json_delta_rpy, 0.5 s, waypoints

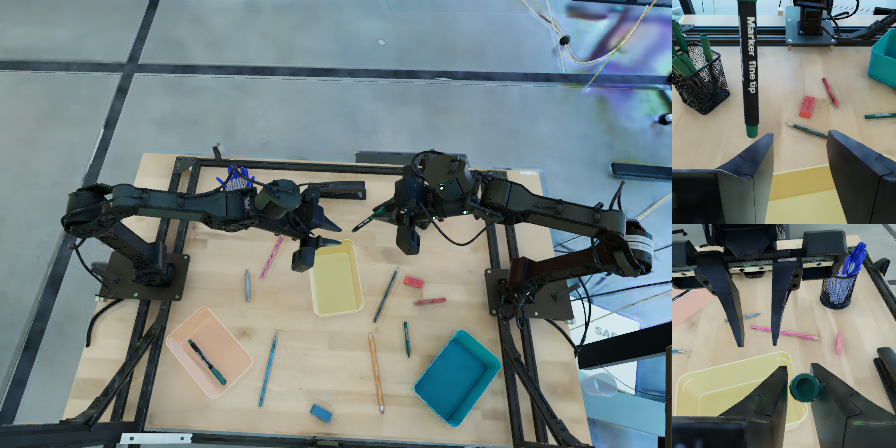R 88 -89 274, 8 83 -55, 99 -11 -2, 11. L 56 5 211, -1 -86 -51, -100 1 0, 28. Camera -298 -6 1039, 42 1 -91, 5 -100 1

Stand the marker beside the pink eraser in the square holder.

{"right": {"position": {"x": 87.4, "y": -133.9, "z": 3.8}, "rotation": {"roll": -17.6, "pitch": 2.3, "yaw": -28.4}, "grip": 0.00}}
